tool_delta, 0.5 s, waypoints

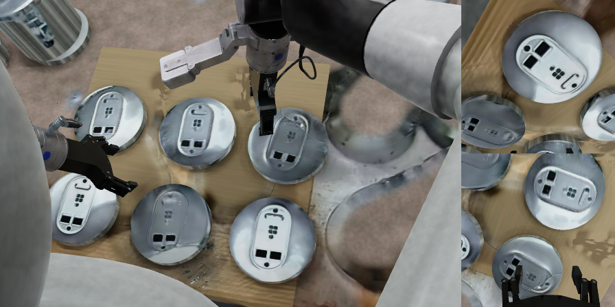R -94 781 438, -20 98 -4, -17 1 99, 69. L -323 780 354, 34 92 19, -48 0 88, 68. Camera 869, -16 89 42, 98 18 0

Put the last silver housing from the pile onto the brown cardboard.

R449400409489509539501 L550546393513509535501
